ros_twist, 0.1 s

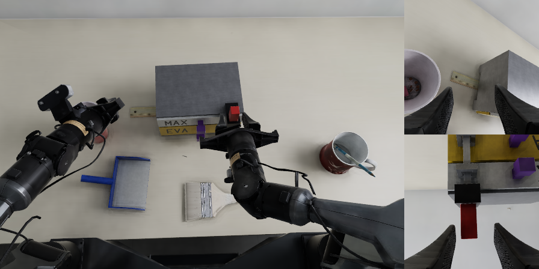R 286 -95 191, 87 5 -49, -6 100 0, 45. L 322 196 189, 72 -20 -67, 24 -83 51, 50. Camera -3 -2 848, 36 -3 -93, -3 -100 2

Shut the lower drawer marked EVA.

right_twist: {linear: {x: -0.026, y: 0.001, z: 0.049}, angular: {x: 0.00, y: 0.00, z: 0.00}}
right_gripper: {position: 0.046}
left_twist: {linear: {x: 0.024, y: 0.042, z: -0.012}, angular: {x: 0.03, y: 0.24, z: 0.19}}
left_gripper: {position: 0.050}
